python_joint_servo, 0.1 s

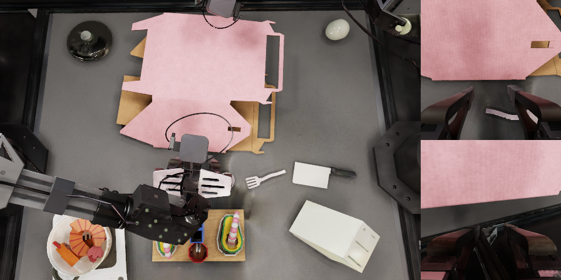R joints -43 41 -32 12 63 -132, 385 6 77, 5 35 -93, 7 93 36, 30. L joints -17 31 6 44 70 -121, 15 29 32, 63 -6 -77, -10 -100 0, 47. Camera -107 -8 698, 24 1 -97, -1 -100 -1
right.servo_j([-0.747, 0.721, -0.561, 0.203, 1.105, -2.305])
right.gripper.move(0.030)
left.servo_j([-0.292, 0.539, 0.110, 0.762, 1.216, -2.120])
left.gripper.move(0.047)

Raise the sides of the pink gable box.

right.servo_j([-0.747, 0.724, -0.536, 0.207, 1.086, -2.312])
left.servo_j([-0.287, 0.521, 0.119, 0.771, 1.222, -2.126])
left.gripper.move(0.048)
